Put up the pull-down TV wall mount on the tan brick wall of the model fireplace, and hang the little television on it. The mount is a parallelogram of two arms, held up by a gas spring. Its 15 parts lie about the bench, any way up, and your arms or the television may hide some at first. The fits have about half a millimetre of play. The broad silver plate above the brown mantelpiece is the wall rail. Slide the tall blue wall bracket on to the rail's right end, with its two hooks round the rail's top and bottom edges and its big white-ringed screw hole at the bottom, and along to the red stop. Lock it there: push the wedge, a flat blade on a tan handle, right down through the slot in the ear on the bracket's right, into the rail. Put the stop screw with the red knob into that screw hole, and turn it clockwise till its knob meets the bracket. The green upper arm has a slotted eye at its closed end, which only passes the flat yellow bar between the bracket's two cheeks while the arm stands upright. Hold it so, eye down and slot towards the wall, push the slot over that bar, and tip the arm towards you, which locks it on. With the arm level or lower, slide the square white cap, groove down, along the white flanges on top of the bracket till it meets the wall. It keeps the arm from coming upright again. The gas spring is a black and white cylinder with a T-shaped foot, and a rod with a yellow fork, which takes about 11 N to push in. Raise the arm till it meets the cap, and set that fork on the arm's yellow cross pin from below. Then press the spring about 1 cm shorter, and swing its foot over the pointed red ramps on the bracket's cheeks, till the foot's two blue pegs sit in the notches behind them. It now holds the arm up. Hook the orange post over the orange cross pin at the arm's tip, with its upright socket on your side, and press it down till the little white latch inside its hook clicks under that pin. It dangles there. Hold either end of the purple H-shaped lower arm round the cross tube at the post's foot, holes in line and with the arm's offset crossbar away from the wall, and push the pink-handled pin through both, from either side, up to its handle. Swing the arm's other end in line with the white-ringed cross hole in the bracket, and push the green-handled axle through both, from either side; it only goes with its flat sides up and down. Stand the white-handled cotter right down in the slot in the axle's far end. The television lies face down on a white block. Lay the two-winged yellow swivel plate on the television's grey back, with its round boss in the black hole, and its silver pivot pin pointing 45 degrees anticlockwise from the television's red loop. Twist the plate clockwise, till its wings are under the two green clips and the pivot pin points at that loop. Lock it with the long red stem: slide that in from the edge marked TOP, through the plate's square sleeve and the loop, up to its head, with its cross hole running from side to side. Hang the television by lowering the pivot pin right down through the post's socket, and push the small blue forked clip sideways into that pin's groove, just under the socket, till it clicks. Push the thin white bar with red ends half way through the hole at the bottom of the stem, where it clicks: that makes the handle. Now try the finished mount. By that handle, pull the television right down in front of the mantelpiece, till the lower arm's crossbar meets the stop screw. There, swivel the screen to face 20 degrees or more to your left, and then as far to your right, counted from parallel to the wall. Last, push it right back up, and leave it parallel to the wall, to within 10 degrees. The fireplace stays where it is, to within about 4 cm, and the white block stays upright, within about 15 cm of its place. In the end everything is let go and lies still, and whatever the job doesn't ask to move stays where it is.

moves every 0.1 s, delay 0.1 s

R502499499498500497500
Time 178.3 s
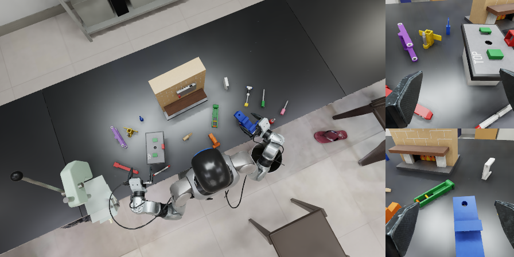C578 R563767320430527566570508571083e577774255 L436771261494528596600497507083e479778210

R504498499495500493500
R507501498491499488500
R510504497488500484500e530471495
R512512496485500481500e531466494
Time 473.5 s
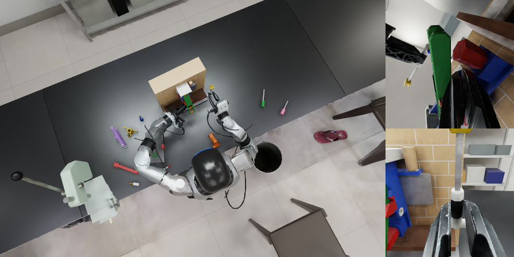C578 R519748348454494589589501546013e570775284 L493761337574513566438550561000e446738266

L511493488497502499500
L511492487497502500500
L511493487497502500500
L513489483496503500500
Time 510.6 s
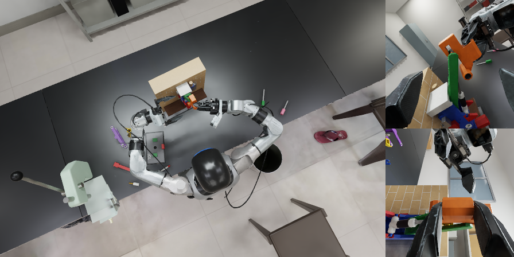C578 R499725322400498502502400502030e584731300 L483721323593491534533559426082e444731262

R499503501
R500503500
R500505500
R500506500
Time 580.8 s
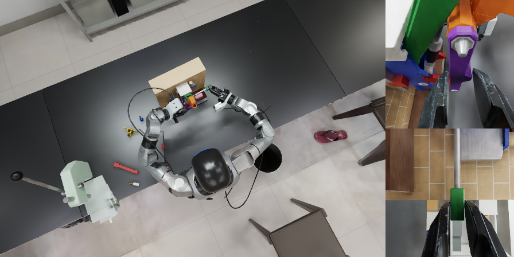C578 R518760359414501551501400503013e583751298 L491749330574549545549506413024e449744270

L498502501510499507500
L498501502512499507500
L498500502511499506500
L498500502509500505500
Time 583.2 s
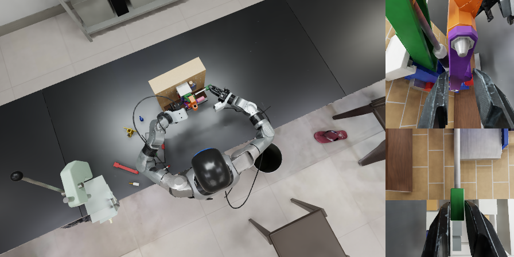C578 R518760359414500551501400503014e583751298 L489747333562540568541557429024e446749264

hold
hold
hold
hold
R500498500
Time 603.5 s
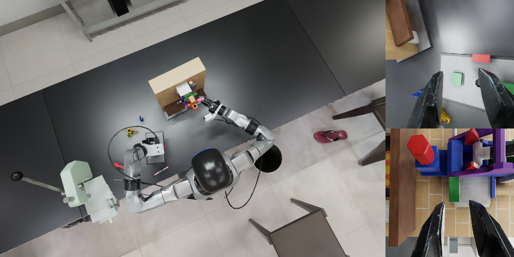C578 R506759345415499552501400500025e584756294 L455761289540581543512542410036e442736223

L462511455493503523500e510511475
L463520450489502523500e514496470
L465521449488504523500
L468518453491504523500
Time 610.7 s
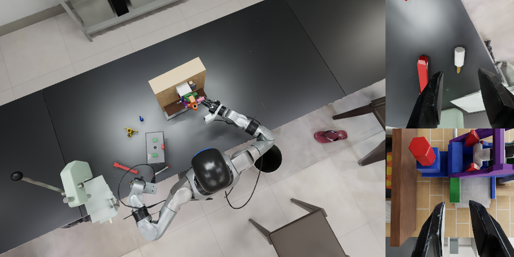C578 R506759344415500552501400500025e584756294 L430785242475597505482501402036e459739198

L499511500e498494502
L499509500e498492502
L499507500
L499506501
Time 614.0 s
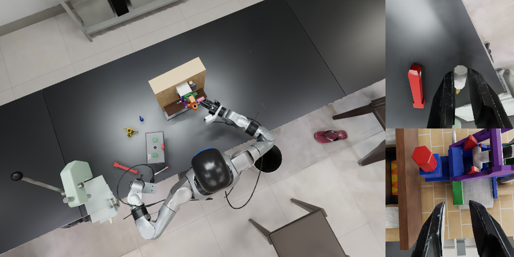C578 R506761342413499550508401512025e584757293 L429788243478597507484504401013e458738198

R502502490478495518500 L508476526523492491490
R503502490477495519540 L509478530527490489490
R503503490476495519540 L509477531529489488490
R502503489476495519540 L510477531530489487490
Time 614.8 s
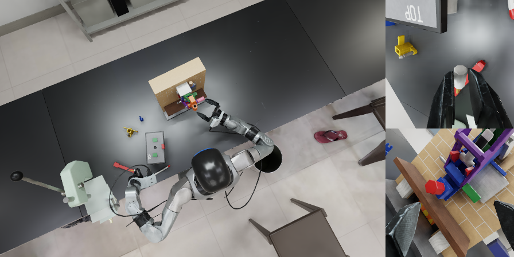C578 R507763335412486545541431560081e584762287 L434774259493581558513559420013e463744195

R502505488477494517500 L513478530528490484490
R502505489479495516500e499504495 L514478530527490483490
R502505490481495514500 L514479530527490482490e508523503
R501505491484496512500 L515479530526490481490e507525504
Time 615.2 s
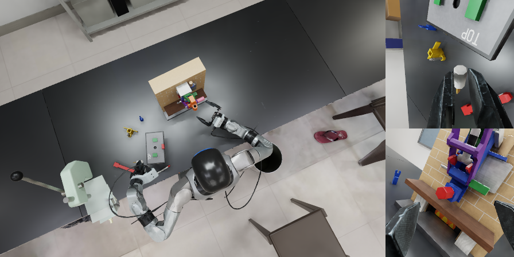C578 R508764331412480544548458577081e584765284 L437767269497558581534577446013e465750195

R501505492486496510500 L515480529525491480490
R500504493489497508500 L517481529523492479490
R500503494491497506500 L517481530523492478490
R500503495494498504500 L518481531522492477490
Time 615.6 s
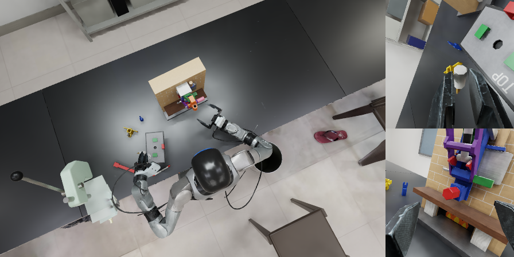C578 R509765329413477544549475583081e584766283 L441761279496532595556579476013e467758197

R500503496496499503500 L518481531521492476490
R499503497497499502500 L519482532519493474490
R499502497 L521484532518494472490
R499502497 L523486534516496471490
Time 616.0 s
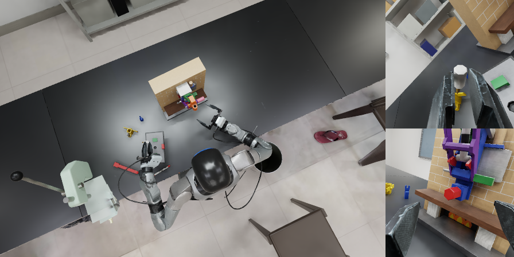C578 R509765329414476545550479584081e583766283 L446754290491507599577563503013e465765204

R499502497 L524487535513498469490
R499502497 L527488537509501468490
R499502497 L530490539506503467490
R499502497 L533491543501507466490
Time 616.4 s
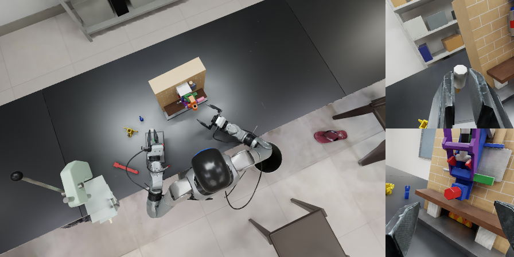C578 R509765329414476545550480584081e583766283 L454746305486491599595526516014e455769222

R499502497 L537493547495511468490
R499502497 L539499550487516475490e485486575
R499501498 L542501551482520481490e489475569
L539504546480521491490
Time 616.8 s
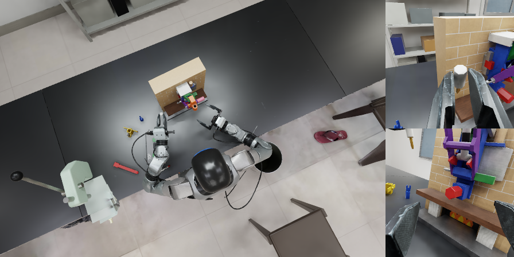C578 R509766328414476544549480585081e583766282 L465741320498497600600498502013e450768244

L537505541480520498490
L530506532483517505490
L526504526486515508490
L520506519490511509490
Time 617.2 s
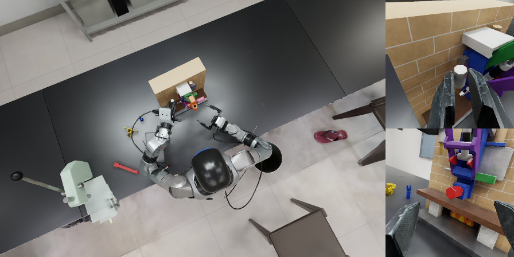C578 R509766328414476544549481585081e583766282 L476741334519518597598495482013e448757262

L518505514494509508490
L509506508498505506490
L504504503500502503490
hold
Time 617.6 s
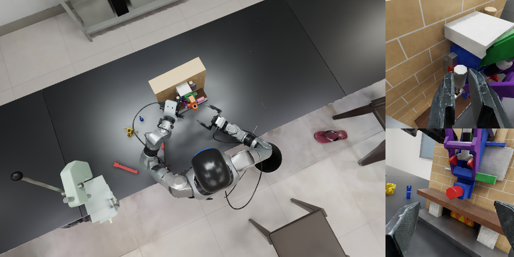C578 R509766328414476544549481585081e583766282 L480745338527529592596500472013e449753267

L501494500503500501490
L502492500503501501490
L502492501503501501490
L502492501
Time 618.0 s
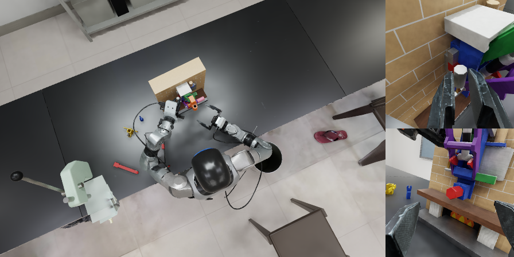C578 R509766328414476544549481585081e583766282 L480746338526529592596500472013e449753266

L502492501
L501492501
L501492501
L502492500
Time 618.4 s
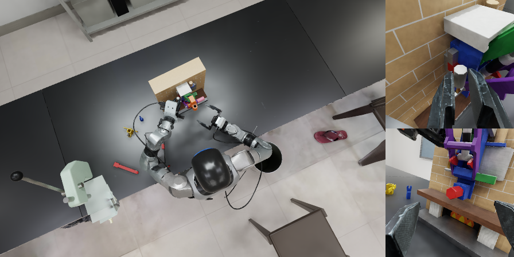C578 R509766328414476544549481585081e583766282 L480746338527529592596501472013e449753266

L501492500
L502492500
L502492500
L502491500
L502492500
L502492500
L502491500
L502492500
L502492500
L502491500
L502492500
L502492500
L502491500
L502491500
L502491500
L502491500
L502491501
L502492501
L501494500
L501495500
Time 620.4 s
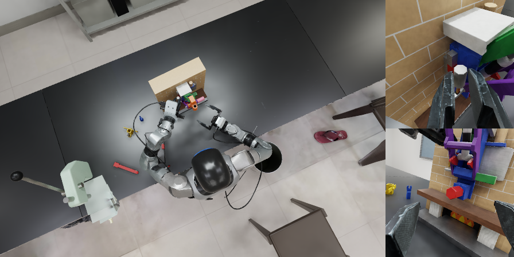C578 R509766328414476544549481585081e583766282 L481746338527528592596501472013e449753267

L501495500
L501495500
L501495500
L501495500
L501496500
L501497500
L501497500
L501498500
L501498500
L500498500
L500498500
L500498500
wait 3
L501501500
L501503500501501501490
L501504500
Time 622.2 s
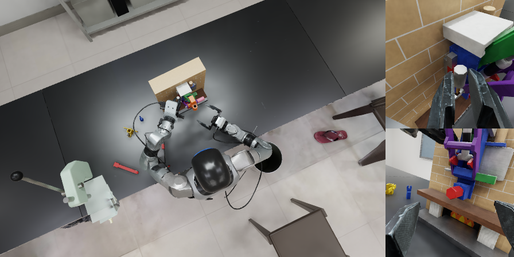C578 R509766328414476544549481585081e583766282 L481745338527527592596502471013e449753266

L500507501
L500508500
L500508500
L501508500
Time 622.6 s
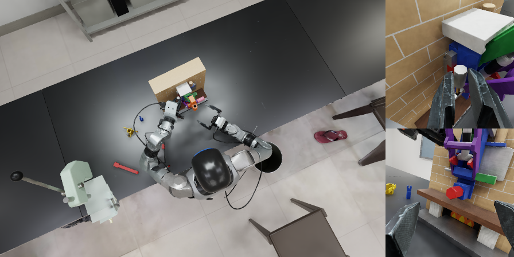C578 R509766328414476544549481585081e583766282 L481746338527526592596502471013e449754266

L500507500
L500508500
L501508500
L500508500
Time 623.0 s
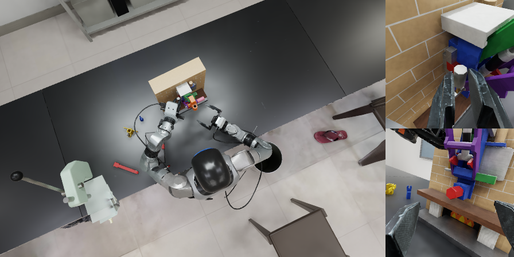C578 R509766328414476544549481585081e583766282 L481747338527526593596502471013e449755265

L500508500
L500509500
L500508500
L500508500
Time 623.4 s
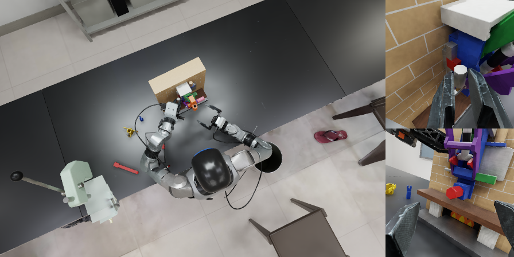C578 R509766328414476544549481585081e583766282 L481749338528526592596502471013e449756264

L500508500
L500508500
L500506500
L501504500
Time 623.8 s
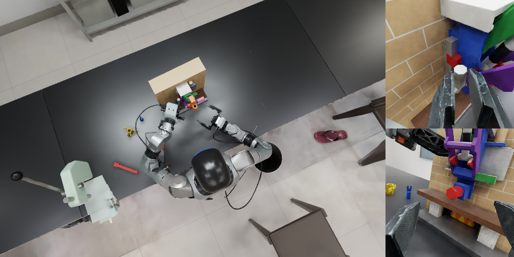C578 R509766328414476544549481585081e583766282 L481751338528526592596502471013e449757264

L501504500
L500504500
L501503500
L501503500
L501503500
L501503500
L501503499
L501503500
L501503500
L501503500
L501503500
L501503500
L501503500
L501503500
L501503500
L501503500
L501503500
L500503500
L500502500
hold
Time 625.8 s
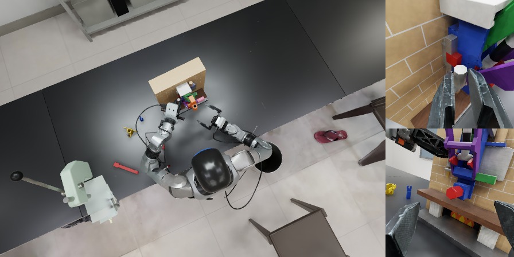C578 R509766328414476544549481585081e583766282 L481752338527527592596503471014e449757264

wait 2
L500501500
hold
L500501500499500500514
L500501500500500500508
L500501499500500500505
L501500499
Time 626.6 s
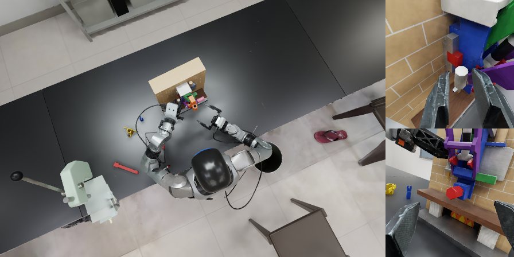C578 R509766328414476544549481585081e583766282 L480752338527527592596503471022e449757263

hold
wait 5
L498501491
L496503482
L491497476499500499500
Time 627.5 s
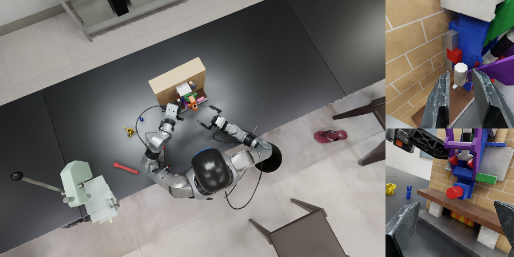C578 R509766328414476544549481585081e583766282 L480753337527527592596503471021e449758262

L487490475498500500500
L474480478495500501500
L463474482492501501500
L451478481489501501500
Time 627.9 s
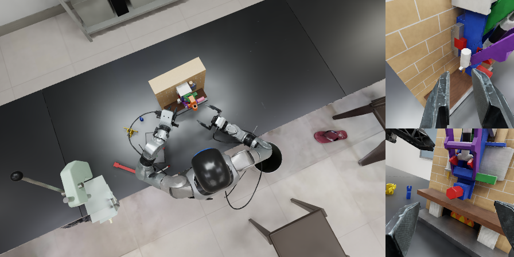C578 R509766328414476544549481585081e583766282 L473748329526530592596505471021e444754255

L445486478487500501500
L440500475486499502521
L437508476487499502521
L439521477487499503512
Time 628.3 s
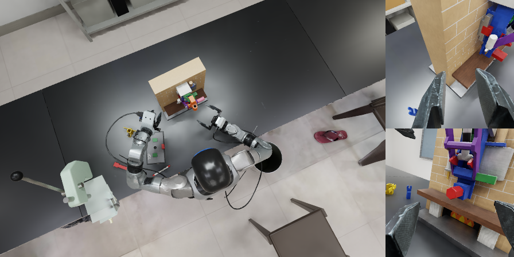C578 R509766328414476544549481585081e583766282 L455743321526544586595504469035e439742247

L441531479488499503500
L446539480489499503500
L447542481490498504500
L451544482491498504500
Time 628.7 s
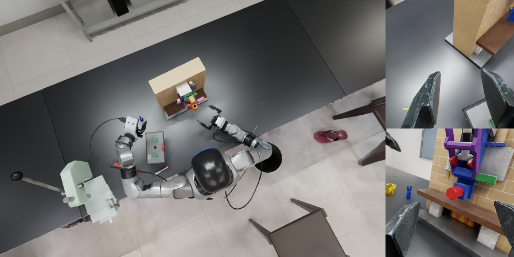C578 R509766328414476544549481585081e583766282 L436754314525557579595502469042e439739239

L453545483492498504500
L459543484492498504500
L464541486493498503500
L469536487494498503500
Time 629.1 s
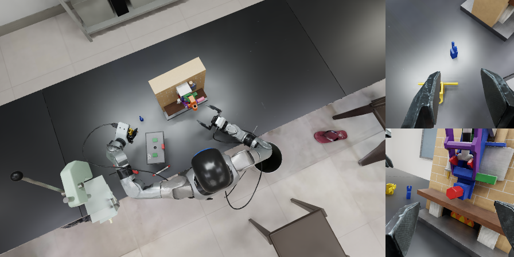C578 R509766328414476544549481585081e583766282 L422770309522565573595502469042e439742239

L473533488495498502500
L479527489496498502500
L483522491497498502500
L487514494
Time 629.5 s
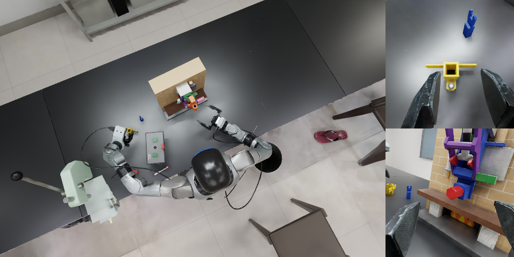C578 R509766328414476544549481585081e583766282 L415781306521569570595502469042e439746242

L490511494
L493505496
L495501497
L496501497
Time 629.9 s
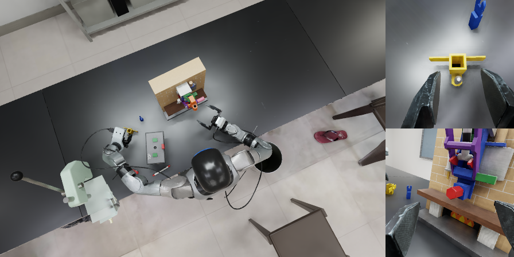C578 R509766328414476544549481585081e583766282 L413784305520569569595503469042e440747243

L497500498
L497500498
L497500498
L497500498
L497500498
L497500498
L497500498
L497500498
L497500498
L497500498
L498499499
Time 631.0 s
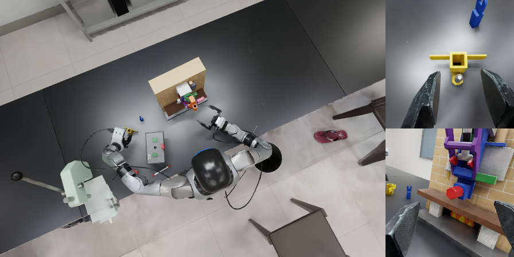C578 R509766328414476544549481585081e583766282 L413784305520570569595503470042e440747243

L498499499
L498500499
L498499499
L498499499
hold
L498499499
L498499499
L498499499
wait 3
L499503502
L500506504
L501508505500500499500
L501508504
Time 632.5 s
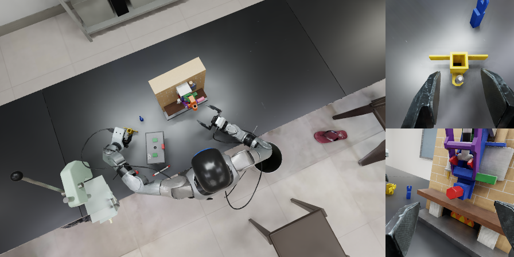C578 R509766328414476544549481585081e583766282 L413785305520570569595502470042e440748244

L500506503
L500505502
L500506503
L500506503
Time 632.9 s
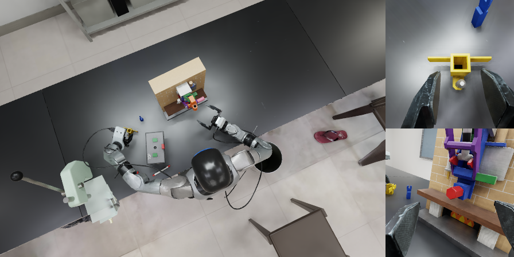C578 R509766328414476544549481585081e583766282 L413788307521569569595502470042e440749246

L500506503
L501505502
L501505503
L500503502
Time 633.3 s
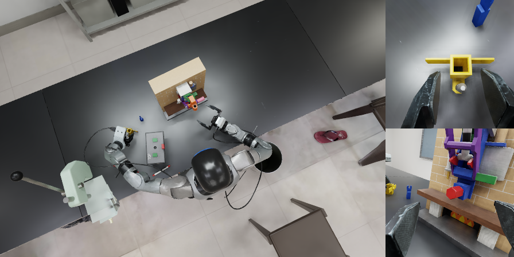C578 R509766328414476544549481585081e583766282 L413789308521569569595501470042e441750247

L500504502
L500505502
L501505503
L501505503
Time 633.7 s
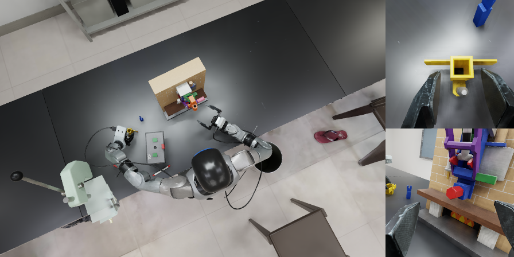C578 R509766328414476544549481585081e583766282 L414791308521569569595501470042e441750248

L501505503
L501505503
L500505503
L500503502500500500469
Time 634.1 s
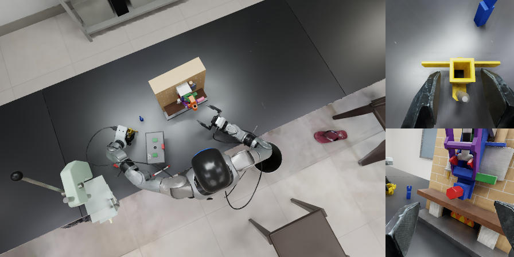C578 R509766328414476544549481585081e583766282 L414792309521569569595501470042e441751250

L500502501499500500469
L500501500499500500481
L500501500500500500489
L501501500500500500489
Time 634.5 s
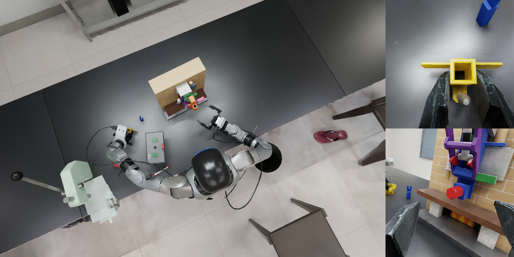C578 R509766328414476544549481585081e583766282 L413793310520570569596502470022e442751251

L501501500500500500489
hold
hold
hold
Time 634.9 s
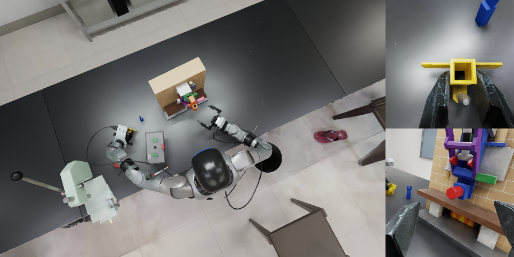C578 R509766328414476544549481585081e583766283 L414793310520570569595502470022e442751250

hold
R495500495498495498500 L500493499
R491499490497491496500 L499484500
R483499482493484493500 L503475499497501501490
R479499477491479491500 L505469499495502503490
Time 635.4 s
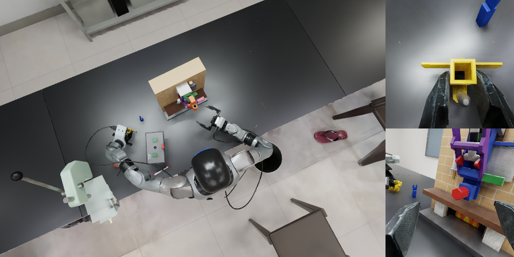C578 R507765326410480538542481589081e584764284 L413790309519571568596502471022e441749249

R475500472488475490500 L514468495489504506490
R475501470487474489500 L521470491483504508490
R475502470486474489500 L525473485477505512490
R476502471487474488500 L526475482474505513490
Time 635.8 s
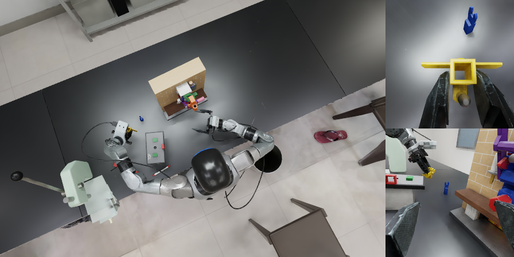C578 R498764317401494511512488599081e584759291 L417777307516580557594505466022e439741247

R478502473487476489500 L524479480472505514490
R481503476488478489500 L521482479471504515490
R485504480490482491500 L519486478471503516490
R487503484491485492500 L519488479472503516490
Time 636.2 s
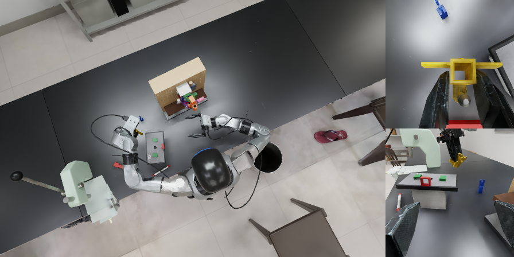C578 R490764307402506482482501598081e579756299 L427767302505596528589508456022e440731250

R490503489493489493500 L519491479472503517490
R492501492495491495500 L519494478471503516490
R495501496496494496500 L521502476470502514490
R496500498497497498500 L518504476470502515490
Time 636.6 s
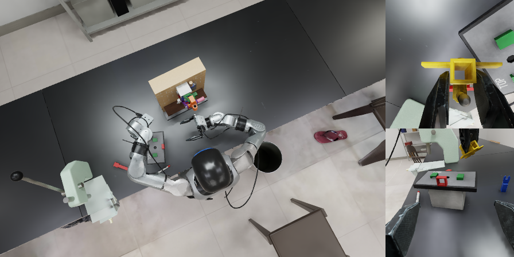C578 R487765302406511467468510594081e574755304 L436762297487599498583510446022e446718258

R498499500 L518504477472502515490
R499499502 L517503479474502515490
R499498503 L515504482477501514490
R499498503 L514504485480501513490
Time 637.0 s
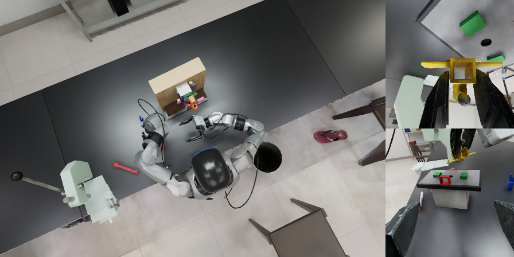C578 R486765301407512464466513593081e573755304 L445764291469589466578504438022e456711269

R499497503 L511504488484501511490
R499497503 L510503490487501510490
R499497502 L506506494491500508490
R499497502 L504508496493500506490
